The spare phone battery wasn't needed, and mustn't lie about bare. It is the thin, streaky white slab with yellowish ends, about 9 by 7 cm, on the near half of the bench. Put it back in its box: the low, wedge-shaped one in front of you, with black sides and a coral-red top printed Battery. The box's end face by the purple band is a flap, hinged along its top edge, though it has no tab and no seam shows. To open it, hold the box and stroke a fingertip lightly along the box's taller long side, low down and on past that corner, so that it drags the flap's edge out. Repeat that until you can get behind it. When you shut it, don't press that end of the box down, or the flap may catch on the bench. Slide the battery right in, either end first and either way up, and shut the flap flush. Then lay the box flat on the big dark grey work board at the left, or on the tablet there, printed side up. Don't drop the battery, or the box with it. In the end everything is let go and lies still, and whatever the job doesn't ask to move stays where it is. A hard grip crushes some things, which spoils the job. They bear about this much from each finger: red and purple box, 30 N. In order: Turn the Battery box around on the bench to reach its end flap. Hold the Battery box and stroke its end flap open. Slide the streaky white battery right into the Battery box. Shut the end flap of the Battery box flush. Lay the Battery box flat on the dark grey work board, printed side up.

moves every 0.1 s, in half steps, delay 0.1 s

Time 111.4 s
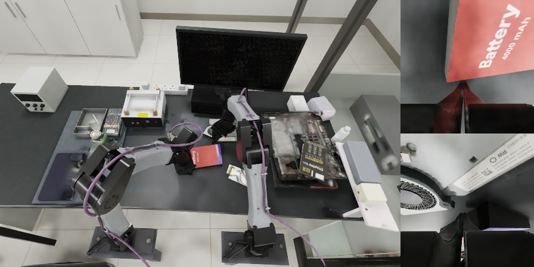C556 R517704375483598487564501423000 L495710342518595526594476525000

hold
R495498490 L498500506
R493496480 L499500512
R496492478 L495500516500504500500
R497476486504504500500 L493498519500508500500
R503472490504506500500 L492494525502514498500
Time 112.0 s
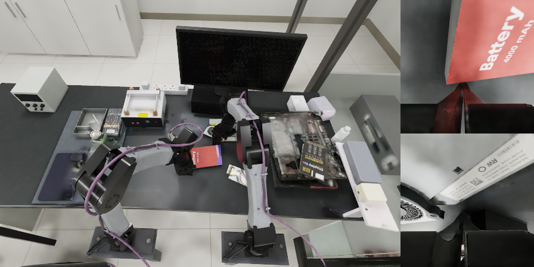C556 R518708372483597485564499423000 L495711341517595525594476525000

R507472489504510500500 L490494531502520498500
R511472485504512500500 L486494535504524498500
R515472483504514500500 L485492537504528496500
R517472479502516500500 L485494539504530496500
R517472479502518500500 L485494541504534496500
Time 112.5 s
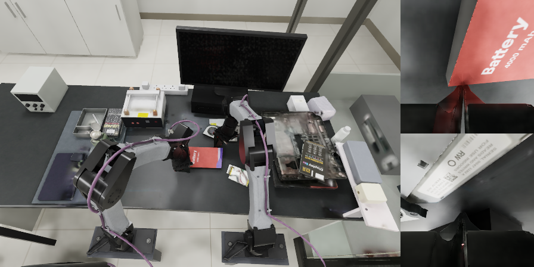C556 R520708368482597484560498420000 L492711346522595522596474513000

R514472475502518500500 L489494539504536498500
R512470473502520500500 L489494539504536498500
R508470469502518500500 L489494539506536496500
R504470470502520502500 L489494539506536496500
R500470470504520502500 L489494539506536496500
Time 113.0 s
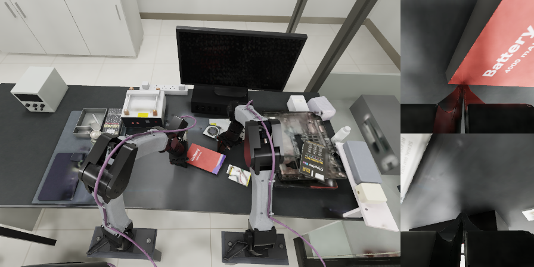C556 R523708362482597484553496415000 L490711350528595518596473496000

R496470468504520502500 L491494537506536496500
R492470466502520502500 L493494537506536496500
R488470465502520502500 L493494539506536496500
R482470467502520504500 L493494537504536494500
R478468467504520504500 L493494537504536494500
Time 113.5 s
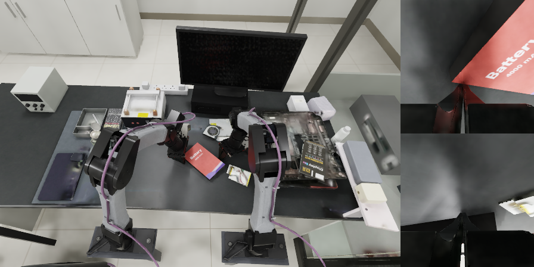C556 R523708354481597483544493410000 L488711354531594512593472477000

R474470470504518504500 L494494534506536494500
R468470472502516504500 L496494532506532494500
R467472480502512506500 L498494528506526494500
R467472486504512506500 L498494526506522494500
R469472488504510506500 L500494524504518494500
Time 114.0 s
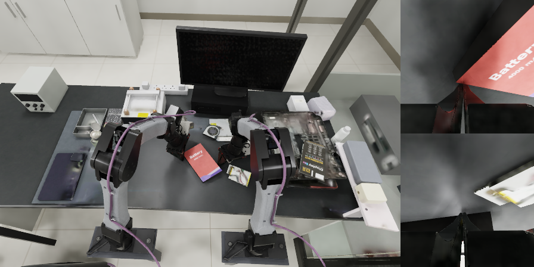C556 R522707348481597483535491407000 L487711357535594505587470460000

R469472488504508506500 L500494524504516494500
R469472492506508506500 L500496522504514494500
R469474492506508506500 L499496520504512494500
R469472490504508506500 L499496520504512494500
R471474490504506506500 L499496520502512494500
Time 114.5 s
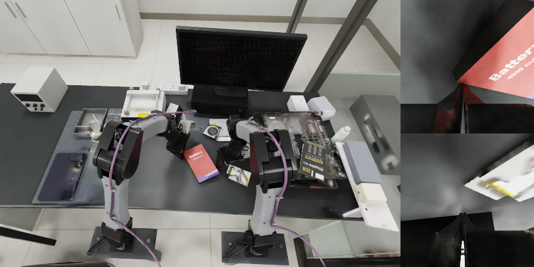C556 R520707345481597484531490405000 L486711359536593503583469454000

R474474496504504506500 L499496520502508496500
R478474500507504508500 L499496518504506496500
R478474502507502508500 L499496516504504496500
R480474499506502506500 L499496516504502496500
R480474501506502506500 L499496516
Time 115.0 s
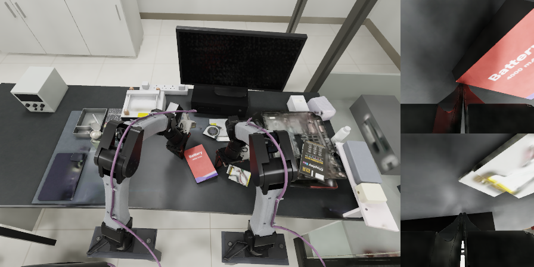C556 R519707345480597484530490405000 L486711359536593502582469451000

R480474501506502506500 L499496516
R480474501506502506500 L499496516
R480474501506500506500 L499496516
R480474501506500506500 L501496514
R480474501506500506500 L503496510
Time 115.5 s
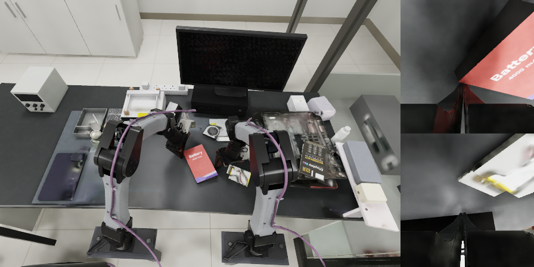C556 R519707345480597484530490405000 L485711360537593502582469451000

R480474501506500506500 L504496506
R480474501506500506500 L504496504
R484476501504502506500 L504496504
R490486501 L504496504
R496494500 L504496504
